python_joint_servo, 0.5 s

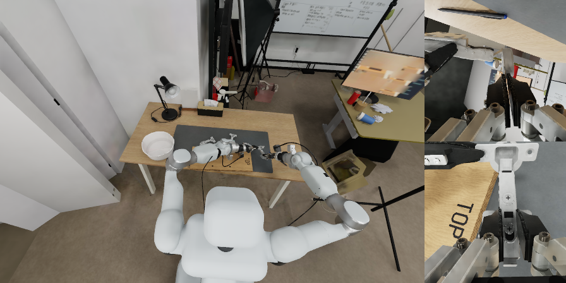R joints 22 20 -64 85 98 -38 -12, 623 -290 98, 52 47 -71, 36 -88 -31, 16. L joints -26 -83 87 -58 67 -2 -19, 673 -241 119, 36 -87 -33, 84 46 -30, 2. Camera -124 51 1162, 62 3 -79, 7 -100 2
right.servo_j([0.384, 0.356, -1.113, 1.484, 1.714, -0.667, -0.210])
right.gripper.move(0.016)
left.servo_j([-0.460, -1.448, 1.512, -1.004, 1.163, -0.028, -0.326])
left.gripper.move(0.002)

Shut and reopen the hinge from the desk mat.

right.servo_j([0.382, 0.356, -1.112, 1.485, 1.713, -0.659, -0.209])
right.gripper.move(0.000)
left.servo_j([-0.353, -1.429, 1.335, -0.934, 0.856, -0.261, -0.278])
left.gripper.move(0.000)
